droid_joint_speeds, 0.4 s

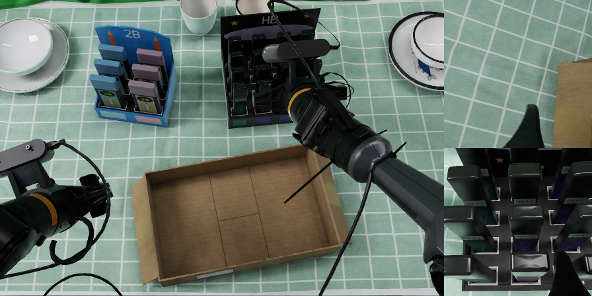R joints 33 103 -69 -40 27 56, 429 -104 125, 66 8 -74, 12 -99 0, 32. L joints -31 56 -46 12 58 -55, 212 213 177, 44 -9 -89, 27 -93 23, 64. Camera 4 -2 851, 39 2 -92, 1 -100 -1

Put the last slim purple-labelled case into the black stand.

[-0.24, -0.39, 0.00, 0.80, 0.26, -0.93, 0.38, 0.00, 0.00, 0.00, 0.00, 0.00, 0.00, 0.35]
